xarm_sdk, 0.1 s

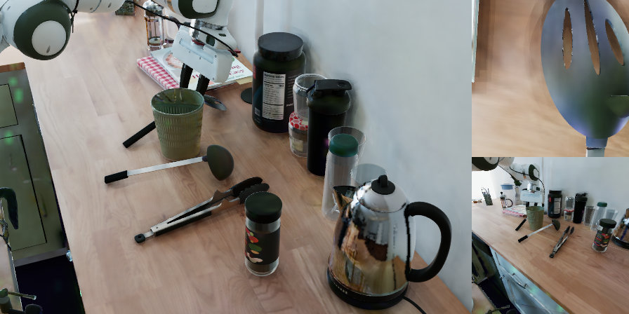R 620 178 69, -33 -8 -94, 24 -97 0, 46. Camera 154 -1156 893, 33 74 -58, 91 -41 0
arm.set_servo_cartesian([620.4, 178.1, 69.4, -179.9, 19.7, 14.2])
arm.set_gripper_position(451)

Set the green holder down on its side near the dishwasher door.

arm.set_servo_cartesian([608.7, 180.6, 144.1, -180.9, 19.2, 18.5])
arm.set_gripper_position(390)
